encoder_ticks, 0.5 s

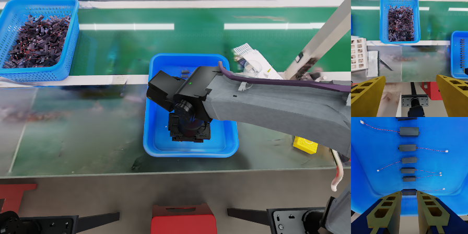R joints 53 117 85 -57 0 57, 233 -41 38, 2 2 -100, -7 -100 -2, 25. L joints 13 76 99 -83 7 10, 274 392 318, 50 -1 -87, 1 -100 2, 93. Camera 62 0 547, 41 -2 -91, -3 -100 1
2650,3380,3021,1403,2051,2696,25,2190,2913,3169,1101,2126,2162,93

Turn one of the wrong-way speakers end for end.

2648,3401,3025,1407,2049,2712,19,2190,2913,3169,1101,2126,2162,93
